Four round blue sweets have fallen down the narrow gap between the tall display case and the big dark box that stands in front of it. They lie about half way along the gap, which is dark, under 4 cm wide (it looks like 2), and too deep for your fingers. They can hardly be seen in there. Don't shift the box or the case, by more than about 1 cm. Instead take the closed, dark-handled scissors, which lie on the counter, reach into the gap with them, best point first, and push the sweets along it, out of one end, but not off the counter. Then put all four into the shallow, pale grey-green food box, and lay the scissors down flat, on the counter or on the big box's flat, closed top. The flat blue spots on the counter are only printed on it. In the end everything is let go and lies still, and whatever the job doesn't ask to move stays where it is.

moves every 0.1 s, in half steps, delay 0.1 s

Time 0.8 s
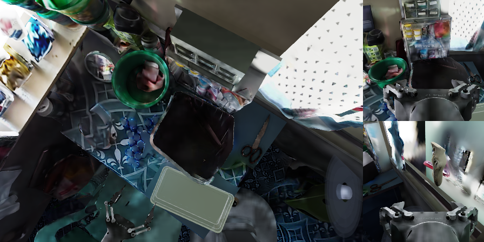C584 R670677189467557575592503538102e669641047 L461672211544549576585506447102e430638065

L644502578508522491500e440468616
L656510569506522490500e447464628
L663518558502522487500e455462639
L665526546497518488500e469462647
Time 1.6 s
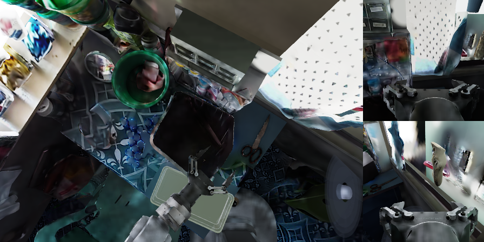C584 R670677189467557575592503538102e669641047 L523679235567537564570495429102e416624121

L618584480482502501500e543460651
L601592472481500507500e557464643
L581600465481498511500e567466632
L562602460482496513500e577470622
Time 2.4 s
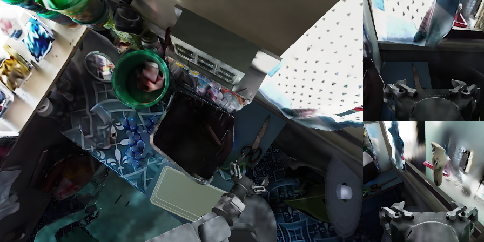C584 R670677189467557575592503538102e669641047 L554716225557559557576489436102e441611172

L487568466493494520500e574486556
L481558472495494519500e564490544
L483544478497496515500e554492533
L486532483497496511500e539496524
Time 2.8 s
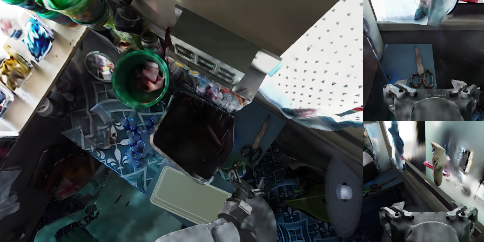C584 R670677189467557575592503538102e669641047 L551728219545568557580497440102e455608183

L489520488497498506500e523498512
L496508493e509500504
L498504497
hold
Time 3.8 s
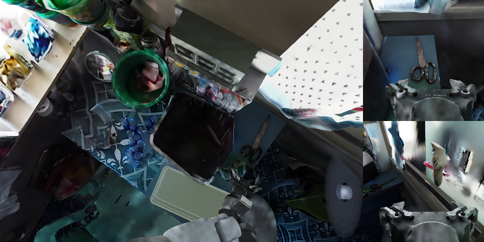C584 R670677189467557575592503538102e669641047 L551737221542571556580500440094e463611188

L515548547502502499500
L509538539
L511530535
L522532534
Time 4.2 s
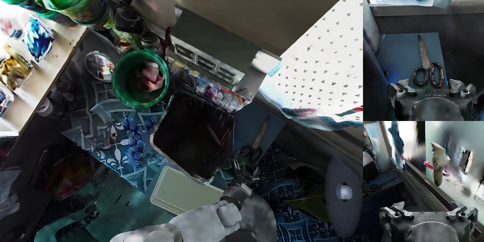C584 R670677189467557575592503538102e669641047 L553745228543571556580500439094e467617191

L516528523e534514515
L506514515e527500510
L500506507501500502460
L498504504499500503460
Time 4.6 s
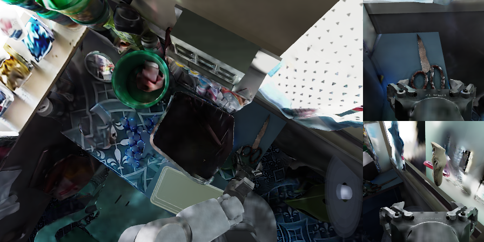C584 R670677189467557575592503538102e669641047 L557749232544570556579500439089e472619193

L493506500499500503465
L487510498498500504482
L486510496498498504482
L486510496499498503482
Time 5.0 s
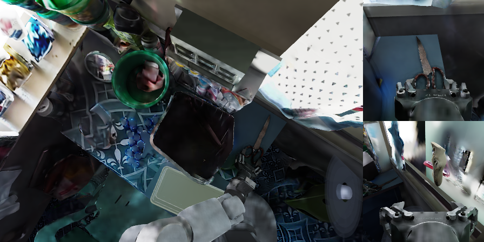C584 R670677189467557575592503538102e669641047 L558748233544570556579500439067e472619193

L485492495
L487474494
L490444490
L496422486
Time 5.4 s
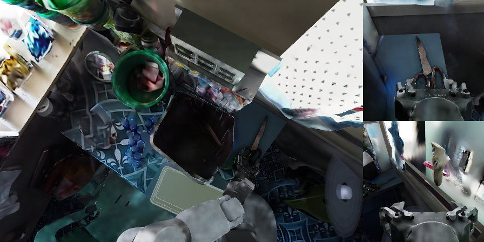C584 R670677189467557575592503538102e669641047 L555745232542571556580501440067e470615192

L495412480
L495410475
L498444485
L503480494
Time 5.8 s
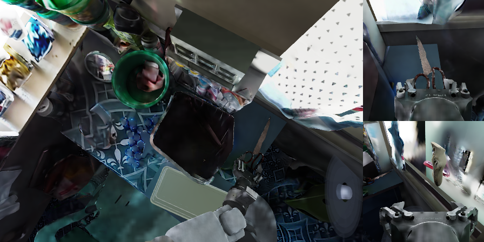C584 R670677189467557575592503538102e669641047 L553730228542571557580501440067e465604188

hold
hold
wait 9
L488472503507510512490
L477444504516518523490
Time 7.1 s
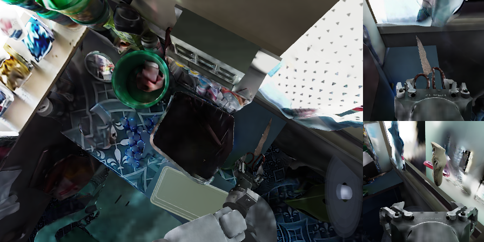C584 R670677189467557575592503538102e669641047 L553727228542571557579502438067e464601186

L473432506520520527490
L471440498519522528490
L470440501519522528490
L468440505519522528490
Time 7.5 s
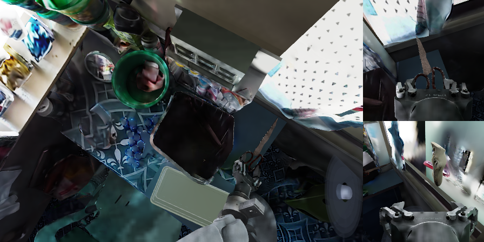C584 R670677189467557575592503538102e669641047 L548714230538570561566525430067e466586181

L470446508516522528490
L468450509516522528490
L467454515516524528490
L465460516514524529490
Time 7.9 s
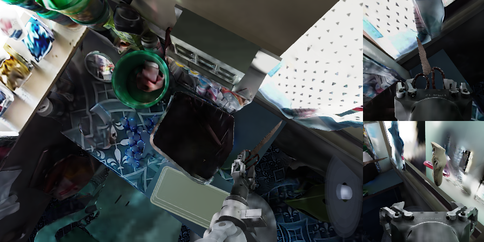C584 R670677189467557575592503538102e669641047 L542702232535569564547546425067e469572173

L465464523514524529490
L466466524514524529490
L461470529514524529490
L461470532513524527490
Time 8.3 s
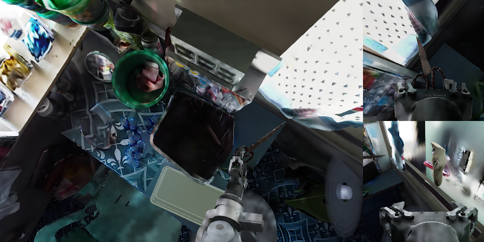C584 R670677189467557575592503538102e669641047 L536694236533569565522561424067e473562165

L460472535512524528490
L460472535514524529490
L461470536514524529490e502482476
L461472532512524528490e496486477
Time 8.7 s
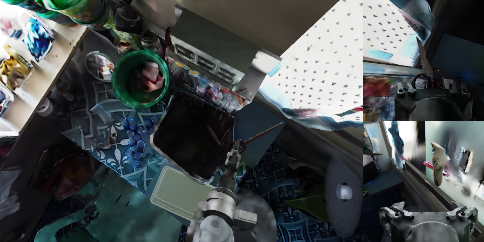C584 R670677189467557575592503538102e669641047 L530688242532569565494570429067e477556159

L461468536513522527490
L461470536513522527490
L463470535513524527490e502488483
L461472536513524527490e493494483
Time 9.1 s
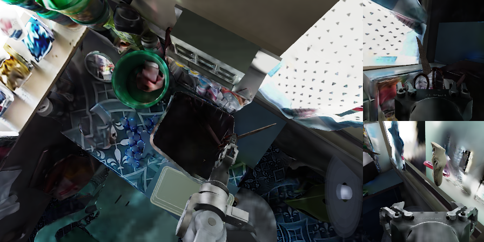C584 R670677189467557575592503538102e669641047 L524682248530569565467572439067e479552155

L459472537512524525490
L460474539512524525490
L458476543513524527490
L460478542513524527490e490502499
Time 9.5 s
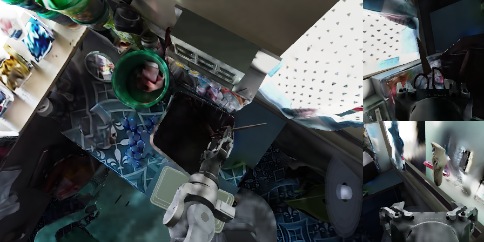C584 R670677189467557575592503538102e669641047 L517677254530569566443568454067e479551153

L461478544513526527490e479506500
L462478545512524525490
L460482546512524525490
L458486547512526525490
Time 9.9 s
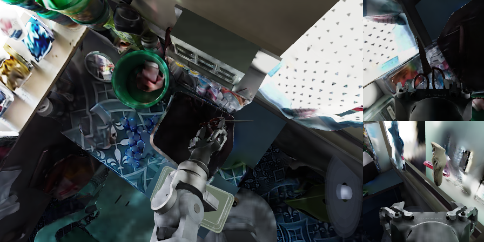C584 R670677189467557575592503538102e669641047 L511673262530569566424559474067e478552153

L459488549512526525490e487514517
L458488552512526525490e480518518
L461488553511526524490
L461490553511528524490
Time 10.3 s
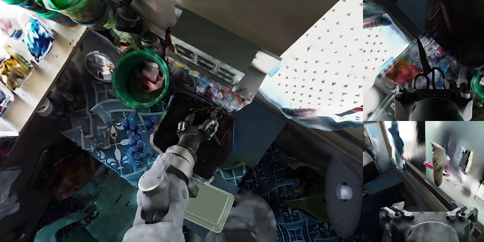C584 R670677189467557575592503538102e669641047 L504671271532569565411545496067e477554157

L456492556511526526490
L456494556511526526490
L459492556512528525490e489526529
L456494556512528525490e485530530
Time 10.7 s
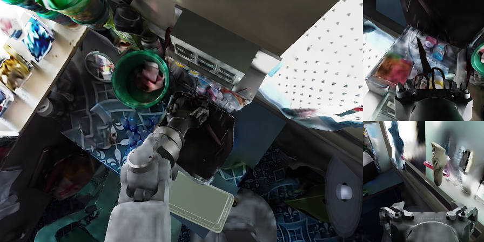C584 R670677189467557575592503538102e669641047 L497670281533570563406527518067e478558163

L464492553510524522490
L470490548508520518490
L472492539509516516490
L480494525505508509490
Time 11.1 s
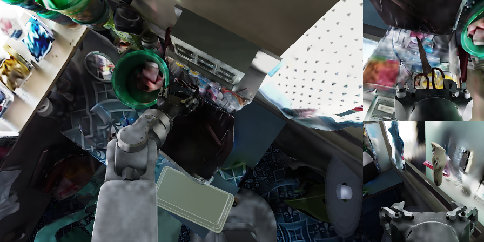C584 R670677189467557575592503538102e669641047 L491670289534571562408512536067e477563168

L485498518504508507490e488512507
L487498517503510510490e488512507
L488496519504508507490
L492494518503506505490
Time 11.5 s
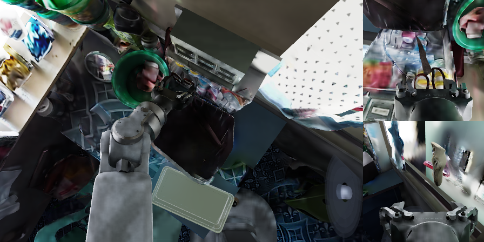C584 R670677189467557575592503538102e669641047 L488669292533572561410506543067e476565170

L490498515503504505490
L491500512503504505490
L491500512503506505490
L490498510503506505490
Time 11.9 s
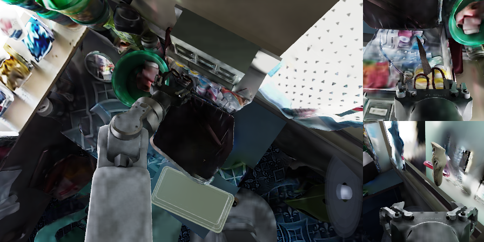C584 R670677189467557575592503538102e669641047 L488669295534572561411502546067e476566171

L490498510503504505490
L492498507
L496500505e493504500
L498500504e493502500
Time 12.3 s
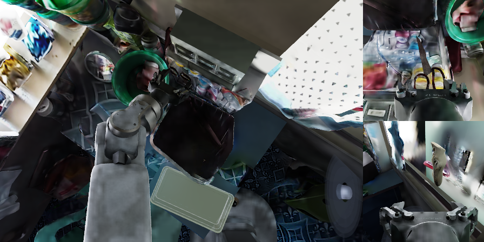C584 R670677189467557575592503538102e669641047 L487669296534572561413500549067e476567172

L498498504
hold
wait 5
L507530496501500506490
L516558491504500511490
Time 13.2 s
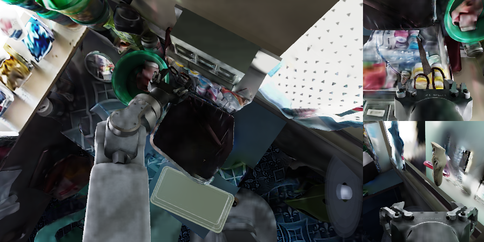C584 R670677189467557575592503538102e669641047 L486669297533571562412498548067e475568172

L527578482504502511490
L520552486501502506490
L521550488501502506490
L519556493506502510490
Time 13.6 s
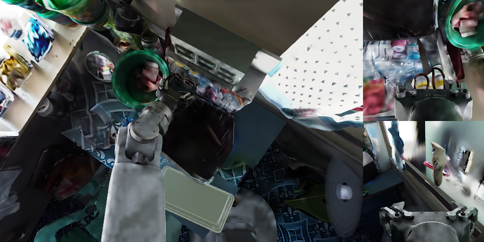C584 R670677189467557575592503538102e669641047 L489680295527572564413491548067e478570175

L528576484503502512490e508522521
L523574484501502509490e500528521
L524568489503502505490
L520566486
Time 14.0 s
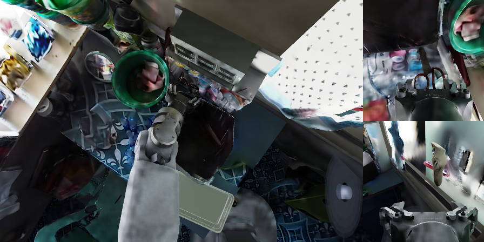C584 R670677189467557575592503538102e669641047 L492693294522571566414483548067e480574179

L529564483502502503490
L543536478
L554516469e495494496
L563500468e491486489
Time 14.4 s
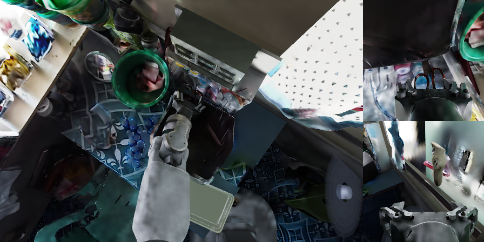C584 R670677189467557575592503538102e669641047 L497704290520571567414479547067e483578183

L560498468
L560500463
L561500465
L561500465e492492493
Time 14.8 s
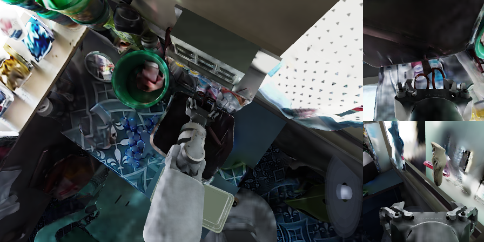C584 R670677189467557575592503538102e669641047 L508703284520571567414480547067e483575181

L559500466e484496493
L557498467
L557500467501502497490
L554500469
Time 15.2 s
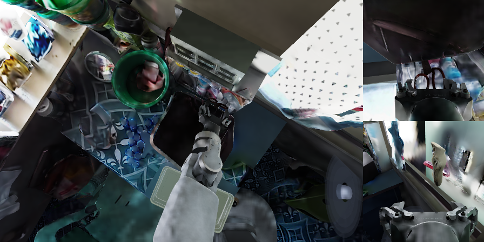C584 R670677189467557575592503538102e669641047 L518703278521571568414480547067e483574180

L549500469502502496490e486504499
L548498475505502497490e475510501
L544502477
L549502476501502497490
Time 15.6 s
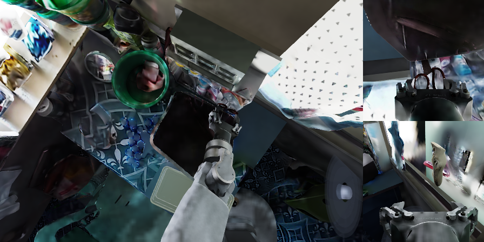C584 R670677189467557575592503538102e669641047 L526703274521569569414479547067e482575180

L546500480
L546500480e491512505
L546500480e485514506
L545500481
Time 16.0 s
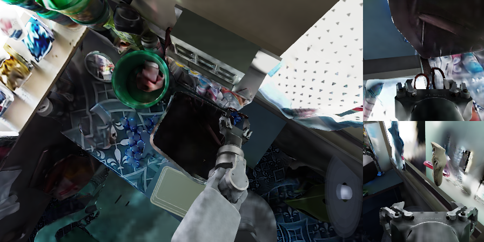C584 R670677189467557575592503538102e669641047 L535703270522568570414479547067e483576181

L545500481
L546502480
L547500482e494516510
L530480487497502499490e475506496
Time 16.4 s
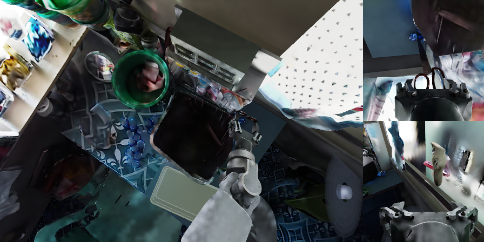C584 R670677189467557575592503538102e669641047 L543703267522568570414479547067e485576182

L512462493496500500490
L507436496497500502490
L515428489
L512452493e478480478
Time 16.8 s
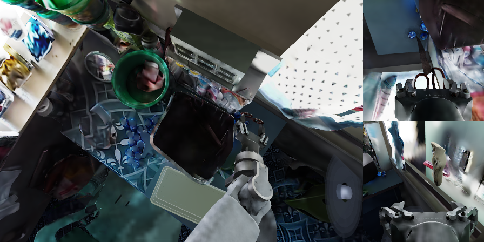C584 R670677189467557575592503538102e669641047 L545695266520571568414480547067e481574180

L506486494e483500494
L501504495
L502500496
hold
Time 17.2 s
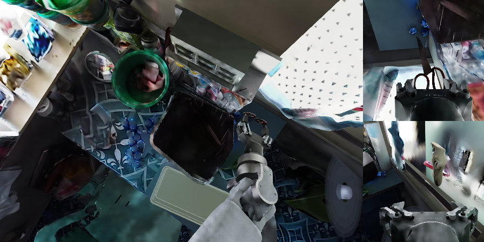C584 R670677189467557575592503538102e669641047 L546691265521571568414480548067e480572178

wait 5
L498512501509496511490
L493526500517492522490
L499540491520492527490
L495542491522490526490e553556548
L499554494513494515490e516574548
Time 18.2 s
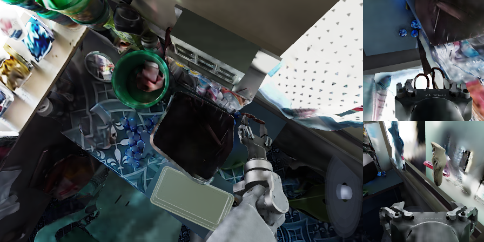C584 R670677189467557575592503538102e669641047 L544695266506563578416461538067e490575182

L506570494
L514538508
L526512513e494538517
L535498512501500502490e481538515
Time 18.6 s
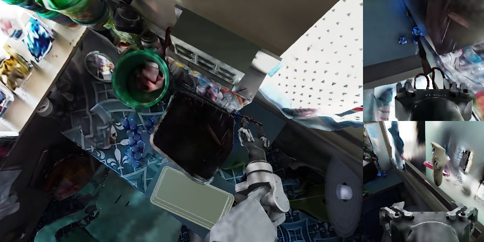C584 R670677189467557575592503538102e669641047 L546704265502560580418456536067e493586189

L533502509
L535500508498502501490
L536500507497504502490e492528509
L502474496497506499490e450506494
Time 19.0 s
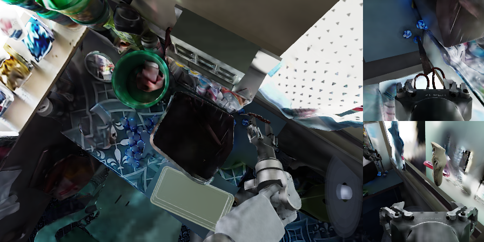C584 R670677189467557575592503538102e669641047 L553704267502561579419455537067e491590191

L462450487497504499490
L440462496496508500490
L438492504492512502490
L416508511490508503490
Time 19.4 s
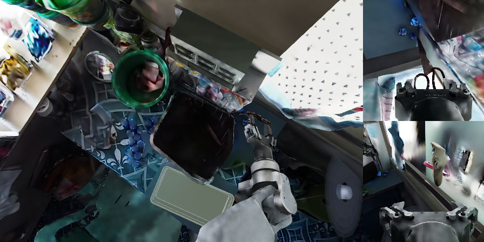C584 R670677189467557575592503538102e669641047 L547697266507563577421457543067e480587187

L451502507494504501490e456494479
L477528504
L499556498
L505546485
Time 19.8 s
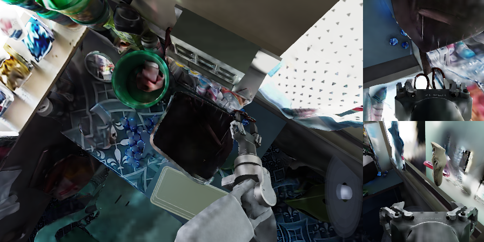C584 R670677189467557575592503538102e669641047 L539700268509565575422457546067e472587184

L513518474
L524500470
L527502466
L528502468
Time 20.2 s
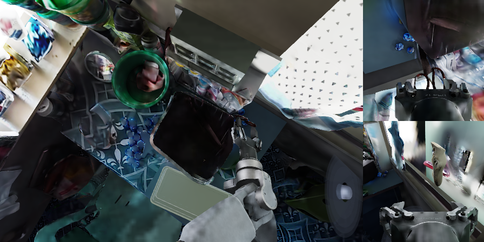C584 R670677189467557575592503538102e669641047 L541704263508566575422457546067e475589187

L529504467
L532504468
L535504468499502498490
L538502469
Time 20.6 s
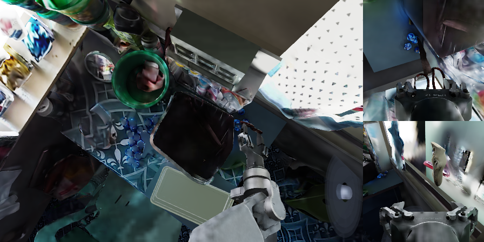C584 R670677189467557575592503538102e669641047 L546704258508565575422457546067e478590188

L535504468
L537504467e508518509
L535504468496502498490e503522510
L516482488495498496490
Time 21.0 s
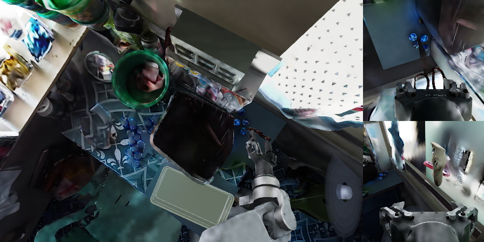C584 R670677189467557575592503538102e669641047 L553704252509566575422458547067e480591189

L494456513498494497490
L477442544500494496490
L466446561497498495490
L471466547
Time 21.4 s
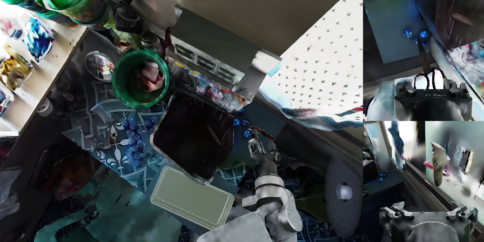C584 R670677189467557575592503538102e669641047 L552696255510567573420461546067e476588187

L486488520
L498506497
L498506497
L499506498
L499506498
L499504498
